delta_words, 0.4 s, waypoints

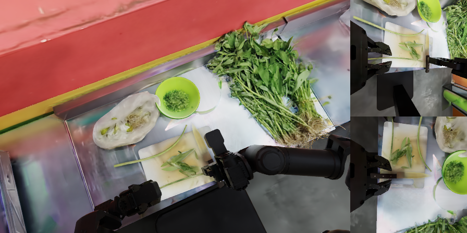R 147 924 73, -8 99 15, 92 1 40, 37. L -61 920 -17, 45 87 20, 41 0 -91, 22. Camera 970, 1 96 27, 100 -1 0

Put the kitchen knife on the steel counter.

R right 2 down 23 away 3 tipaway 0 close 2 L right 0 close 1
